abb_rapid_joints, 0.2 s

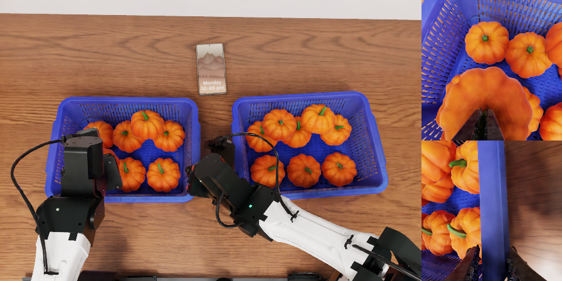R joints 52 91 46 -1 4 59, 267 65 93, 50 50 -71, 1 -82 -57, 17. L joints -4 56 41 -39 -12 -15, 265 272 154, 58 20 -79, 29 -96 -3, 6. Camera 46 35 896, 35 -1 -94, 1 -100 1
T_ROB_R: MoveAbsJ [51.6,91.0,46.2,-0.5,4.2,58.7], vmax, fine, tool0;
T_ROB_R: g_MoveTo 16.8;
T_ROB_L: MoveAbsJ [-3.7,56.4,41.1,-39.1,-11.7,-14.9], vmax, fine, tool0;
T_ROB_L: g_MoveTo 6.0;

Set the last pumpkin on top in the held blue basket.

T_ROB_R: g_MoveTo 0.0;
T_ROB_L: MoveAbsJ [-2.8,56.5,39.3,-38.3,-10.2,-13.7], vmax, fine, tool0;
T_ROB_L: g_MoveTo 0.0;
